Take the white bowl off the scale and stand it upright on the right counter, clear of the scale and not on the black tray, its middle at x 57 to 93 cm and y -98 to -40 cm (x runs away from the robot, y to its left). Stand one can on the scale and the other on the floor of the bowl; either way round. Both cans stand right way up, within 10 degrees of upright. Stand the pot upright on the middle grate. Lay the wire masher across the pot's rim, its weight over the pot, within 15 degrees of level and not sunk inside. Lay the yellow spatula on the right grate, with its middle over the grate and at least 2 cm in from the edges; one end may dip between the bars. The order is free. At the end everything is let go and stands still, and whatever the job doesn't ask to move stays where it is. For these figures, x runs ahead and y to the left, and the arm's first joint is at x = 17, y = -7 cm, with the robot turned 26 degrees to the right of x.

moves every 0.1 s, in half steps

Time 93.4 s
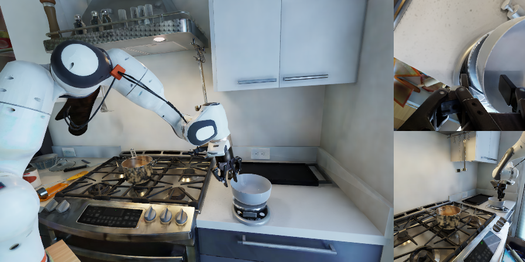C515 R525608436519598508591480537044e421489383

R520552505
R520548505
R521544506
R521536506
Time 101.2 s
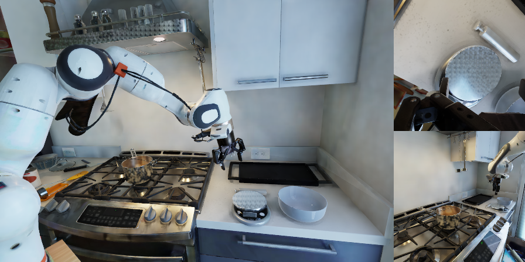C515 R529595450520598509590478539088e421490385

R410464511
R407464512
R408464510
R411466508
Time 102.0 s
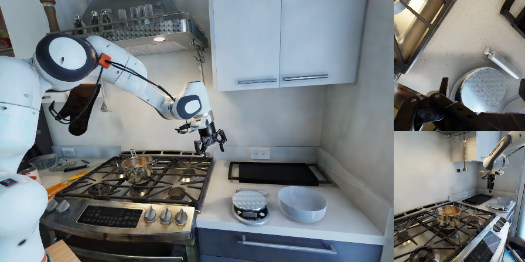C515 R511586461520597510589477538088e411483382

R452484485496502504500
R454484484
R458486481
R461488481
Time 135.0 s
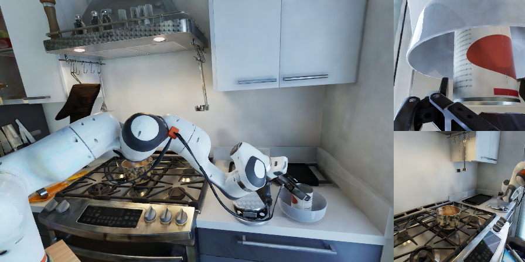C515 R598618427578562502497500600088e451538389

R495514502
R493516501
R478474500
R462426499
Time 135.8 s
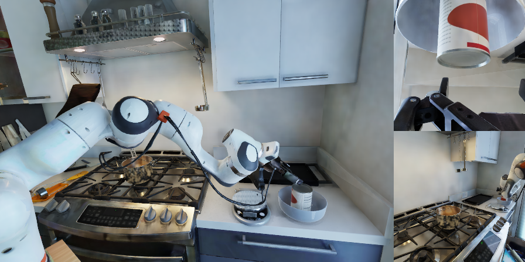C515 R593604433580560504495499600088e445527393

R379442519497506510500
R385454508497506510500
R391456504496506509500
R394454503496506509500
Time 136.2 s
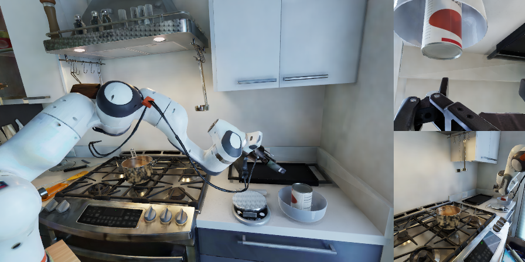C515 R580596441580560505495499600088e434516399

R395452504496506507500
R394450506498506508500
R394452506498508508500
R396452507497508510500
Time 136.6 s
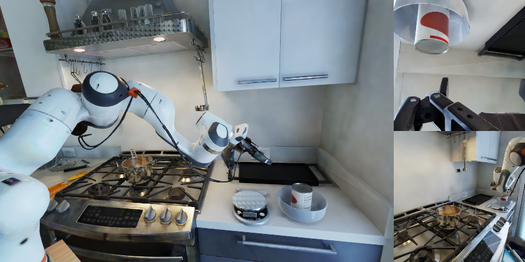C515 R567587448580560505495499600088e422509402

R396452507496506509500
R399452506497506510500
R399452506498506508500
R399452506498506508500
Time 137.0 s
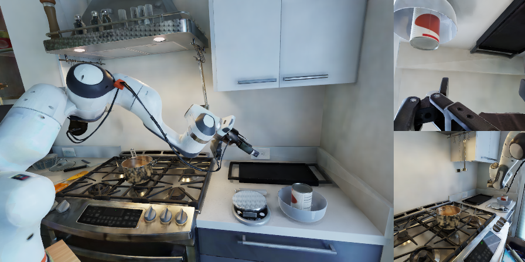C515 R556580455580560504495500600088e411503403

R400454504498506508500
R399456506498506508500
R401456507498506508500
R403456506497504510500
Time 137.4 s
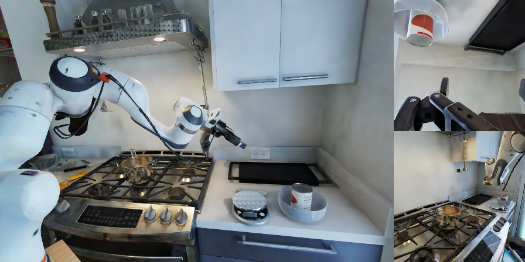C515 R544572462580560504495500600088e401498403

R403458506499504511500
R405458507499504511500
R406458505500504509500
R405458507500504509500
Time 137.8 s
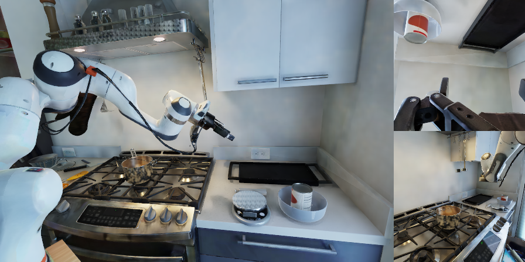C515 R533564468580560504495500600088e393493400

R405460507500504509500
R411466503499504511500
R432478493499504511500
R441484489499504511500
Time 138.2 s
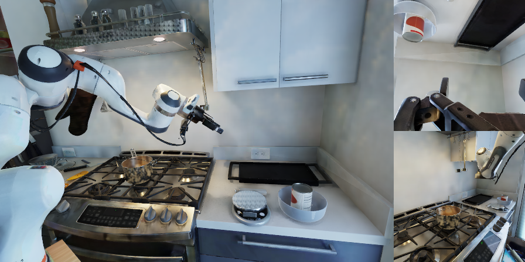C515 R523558473580560504496500600088e386490398

R449486486500504509500
R452488485498504508500
R453490486498504508500
R459494484499504511500
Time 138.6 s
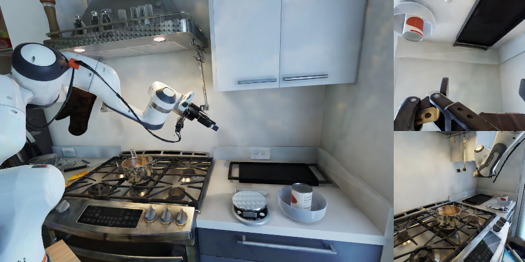C515 R518555476580560503496500600088e383489396

R464496482499504511500
R469494480500504509500
R469492480500502509500
R469492482498502508500
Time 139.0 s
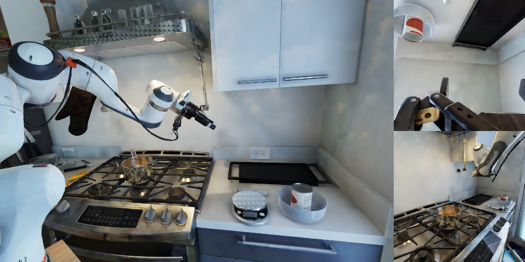C515 R515554477580560503496500600088e382488395

R469494482498502508500
R474498480500504509500
R479502479500504509500
R483504476500504509500
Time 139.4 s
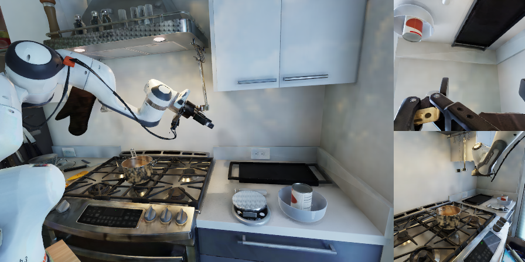C515 R513553477580560503496500600088e381488394

R485504477498504508500
R485504477498502508500
R485504477498502508500
R486502480500502509500
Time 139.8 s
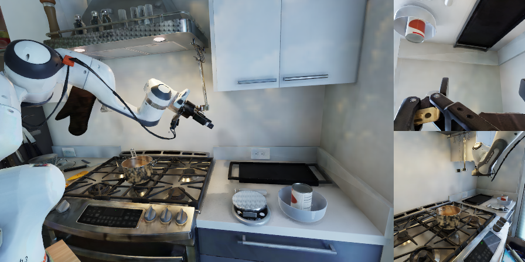C515 R513553476579561502497500600088e381487394

R487504485501500507500
R491504491
R496504496
hold
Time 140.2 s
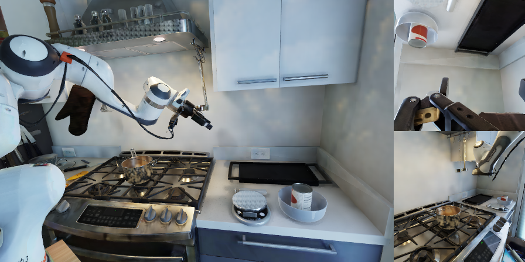C515 R511553474577563502498500600088e382485391

hold
R503498504
R503498504
R505498503
R505498503
R505498503
R505498503
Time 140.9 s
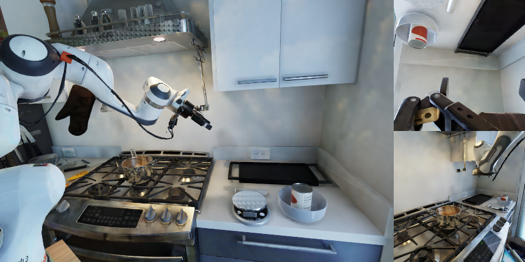C515 R511553474577564502497500600088e382485391

R505498503
R505498503
R505498503
R504498502
R504498502
R503498504
R503498504
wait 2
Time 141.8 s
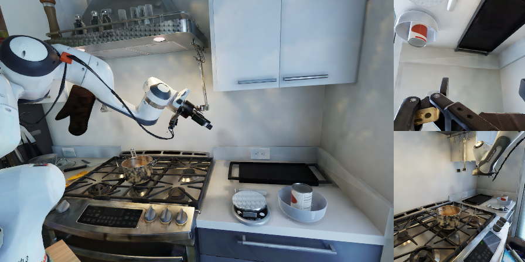C515 R511553474578563502497500600088e382485391

hold
R490508511499498502500e499502502
R462528537496488504500e497502501
R411560576491472509500e493502501
R349594620487452513500e489500499
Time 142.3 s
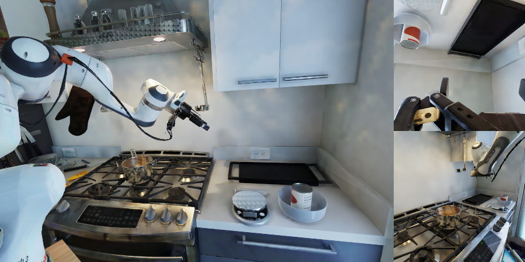C515 R505557481576564507489503599088e381486392

R283620650482436518500e487498496
R328594605486450515500e490494493
R282598607482440518500e489490486
R222598612481422520500e489484477
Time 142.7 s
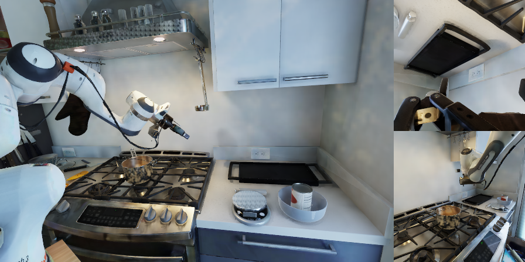C515 R474574503567570523459509591088e377487393

R273574580486438515500e495480475
R205576578487424518500e491476469
R296542538489446513500e500474469
R213544535488428516500e497470461
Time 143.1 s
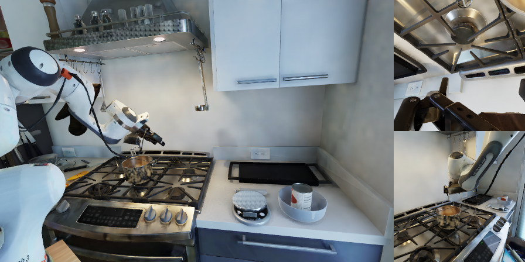C515 R435586519552576540430511570088e373488393

R291524513491446513500e502470463
R197528504490426515500e496468458
R280514490493444510500e501472462
R193512471492426512500e494470457
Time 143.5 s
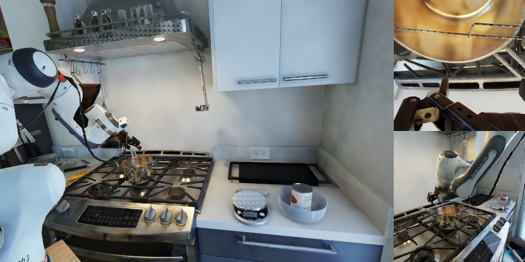C515 R395592524532580551410509543088e371486391

R283502464494446508500e501472462
R205496439496426509500e494470457
R294490443497446505500e501474462
R225482411499430506500e495472455
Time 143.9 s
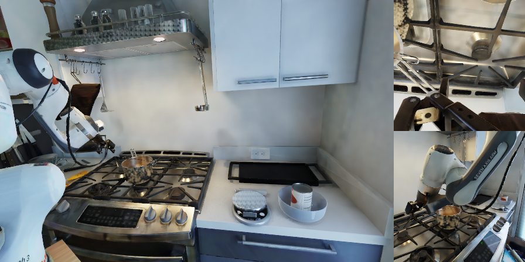C515 R354593520510581557401505511088e368485388

R312482425500450504500e501474462
R254472392502434505500e497472456
R226462360504424506500e495470451
R292466379503442504500e499474457
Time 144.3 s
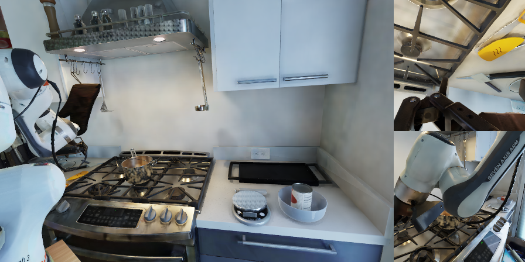C515 R314590508487580559403501477088e365483385

R298462362504442504500e498472454
R322458363507444504500e502474456
R342460364508448502500e502476459
R389468387504462500500e505478462
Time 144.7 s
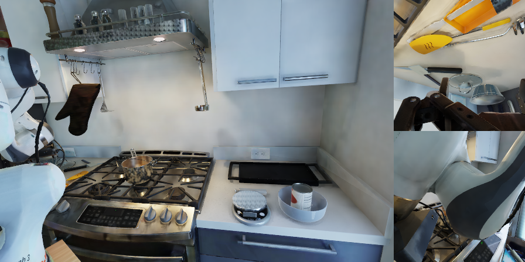C515 R283585491468577555413499451088e363482381

R447478427503478499500e510480471
R491486460502490496500
R512490475
R515494478
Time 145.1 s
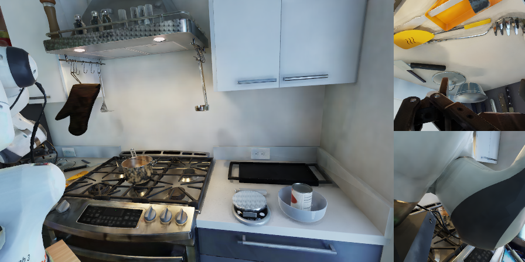C515 R277584486465577554416499446088e363481379

R515494478
R515494478
R513492482
R509492487
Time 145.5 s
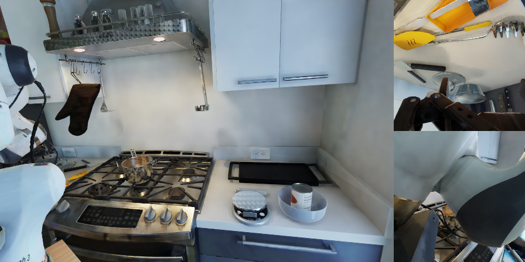C515 R279583484465577553416500445088e364480378

R506496492
R502500496
hold
R496504503
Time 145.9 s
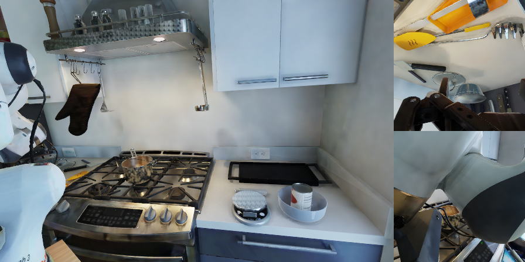C515 R280583483465577553417501445088e365479377

R496502503
R496502503
R496502503
R496502503
R496502503
R496502503
R496502503
R496502504
R497502505
R497500505
R497502505
R498502504
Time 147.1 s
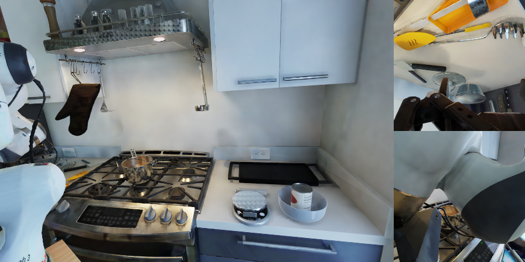C515 R280583483466577554416501445088e365479377

R496502503
hold
hold
hold
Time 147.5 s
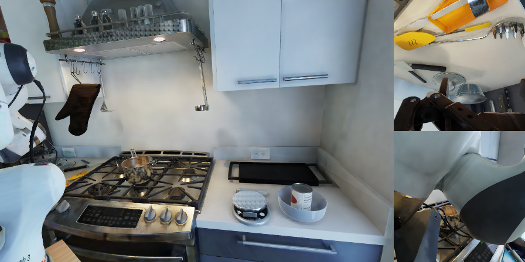C515 R279583484466577553416501445088e364480378

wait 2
R479518505503488504500
R457538510504478506500
R435552515506468510500
R423562520507464512500
R418562522509464513500
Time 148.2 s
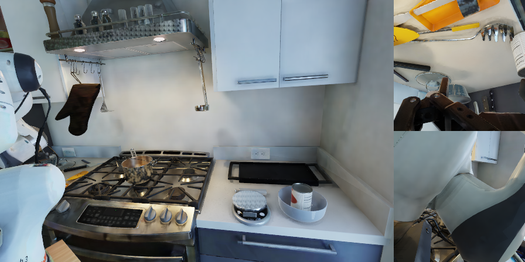C515 R272589483458576550423500436088e362484384

R414556520509464513500
R410548516510464512500
R407538512512466512500
R406532509511468514500
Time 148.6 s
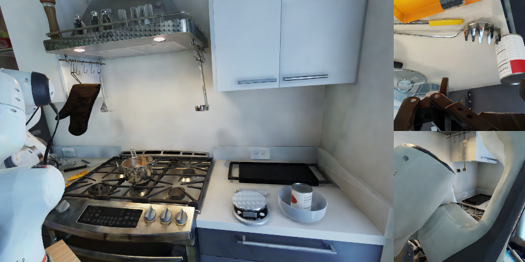C515 R259599484447572544436499423088e360495396

R405528507511468514500
R405526502509470513500
R405522502509470513500
R434510507507478512500
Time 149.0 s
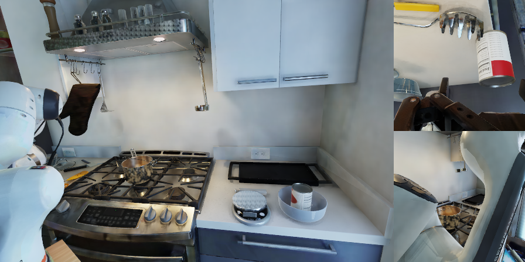C515 R245605482438569537447499415088e358505404

R440508508508482511500
R447506507507484508500
R445502502507484508500
R459498502505488507500
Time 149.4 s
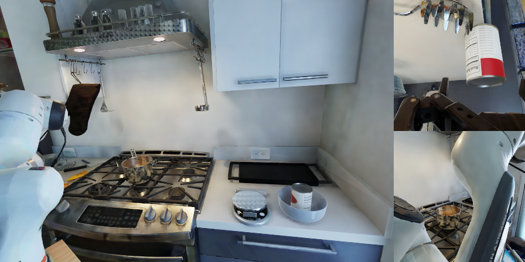C515 R238607481434567534453499412088e358513408

R466498506506490505500
R474496507506490505500
R477496506505490503500
R478494505504492504500
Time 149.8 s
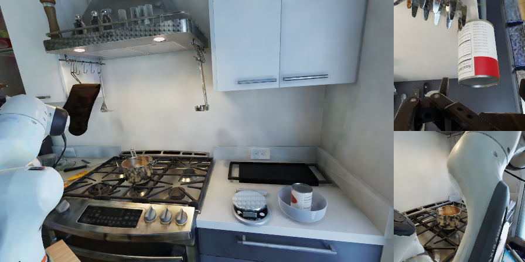C515 R232609480431565532457499410088e357517410

R481494506504492504500
R483494507504494504500
R484492505504494504500
R484492505505494503500
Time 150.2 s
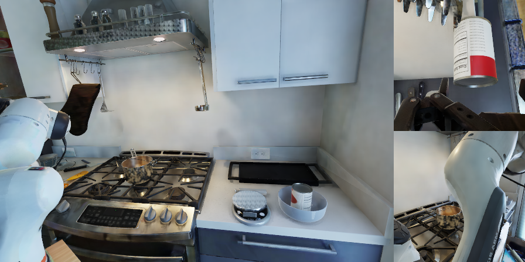C515 R229609479430564530459499409088e356520412

R488490505505494503500
R494488508504496502500
R498488508
R502488510
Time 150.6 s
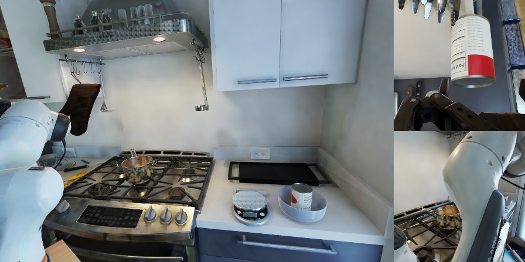C515 R228610479429564530460499408088e356522412

R503488508
R503488508
R504490506
R503492504
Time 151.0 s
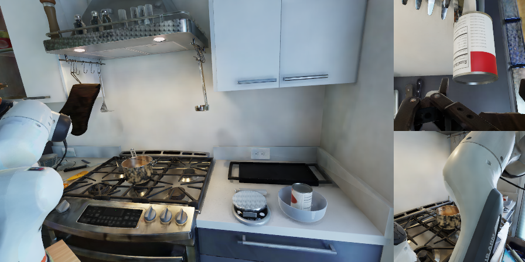C515 R228609480429563530461500408088e357522413

hold
hold
hold
hold
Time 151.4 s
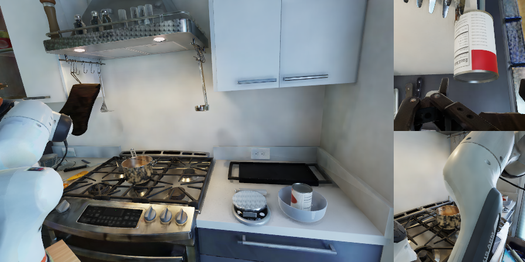C515 R228608480428563530461500408088e357522413

hold
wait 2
R479516510499500497500
R457528519498500495500
R457524519
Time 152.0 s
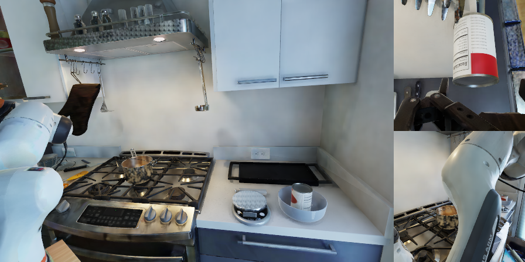C515 R227610480430565529462500408088e357523413

R450530524
R451536527500500500500
R454536526
R456532525
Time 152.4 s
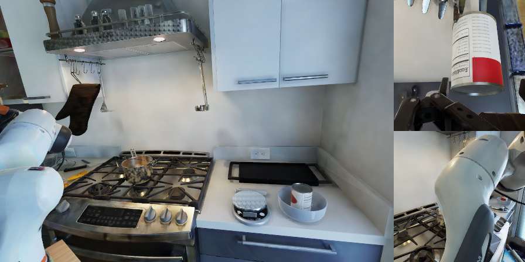C515 R221615483431567528463501407088e354532414

R460528523
R466522519
R471518517
R474516516
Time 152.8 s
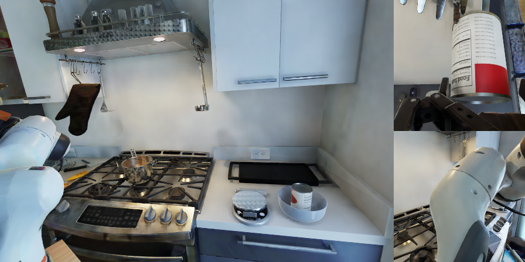C515 R217618484431566528463501407088e351538414

R478512514
R480510513
R481508511
R482508509
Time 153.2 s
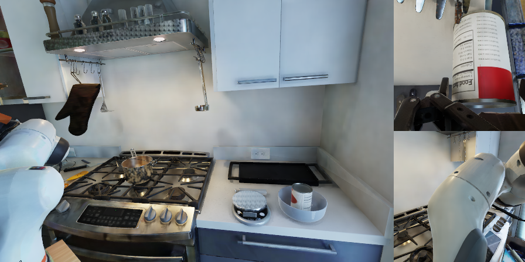C515 R215620485431566529463501407088e349541414

R482510509
R485508508
R488504507
R488502505
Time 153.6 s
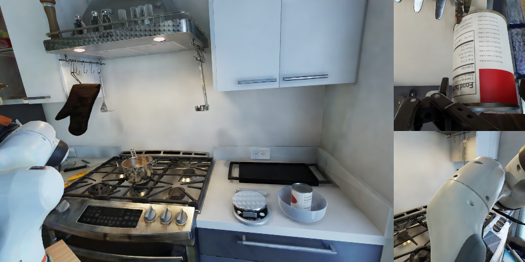C515 R214621486431566529463501407088e349543414

R491500505
R492500503
R492500503
R492502503
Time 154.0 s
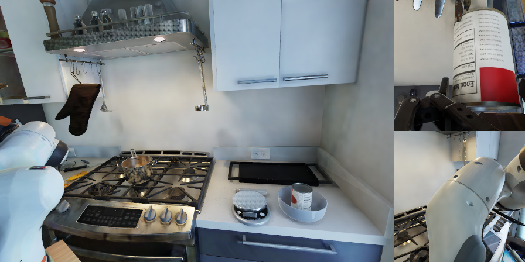C515 R214621486430566529462501407088e348543414

R495502502
hold
hold
R504502502
